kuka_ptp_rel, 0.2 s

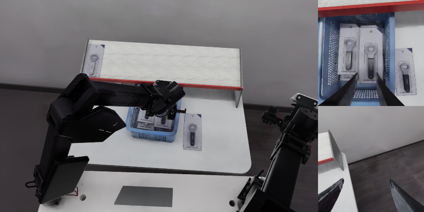R joints -32 46 23 -8 -8 -4, 258 -443 205, 78 -35 -52, -41 -91 -1, 88. L joints -52 118 81 -32 -22 -43, 324 -26 97, 46 -5 -89, -10 -99 1, 35. Camera -215 -36 943, 55 2 -83, 5 -100 1

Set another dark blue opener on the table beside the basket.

L: PTP_REL {A1 0.15, A2 3.19, A3 -0.60, A4 4.19, A5 0.03, A6 0.20}
L: GRIP(35.9)
